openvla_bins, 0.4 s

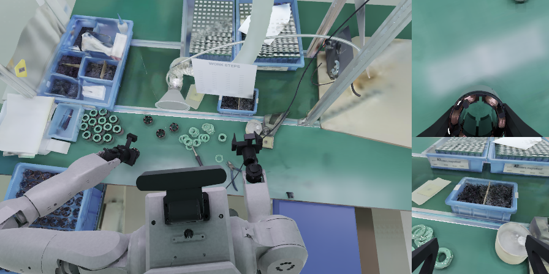R 178 -11 1206, -8 -77 64, 99 -10 1, 89. L -354 83 1295, 20 -2 98, 90 39 -17, 45. Camera 1306, -1 -35 -94

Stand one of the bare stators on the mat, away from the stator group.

128 128 128 128 128 128 253 120 158 128 128 128 128 94
